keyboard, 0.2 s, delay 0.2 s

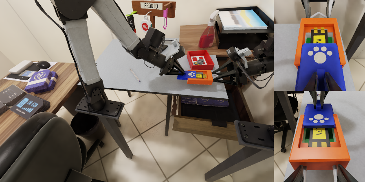R 284 383 398, -88 42 23, 26 2 97, 40. L 149 370 435, 84 49 -24, -27 -1 -96, 10. Camera 438, -10 73 68, 99 14 0

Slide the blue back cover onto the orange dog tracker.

R> x40 L> d9 s2 x4
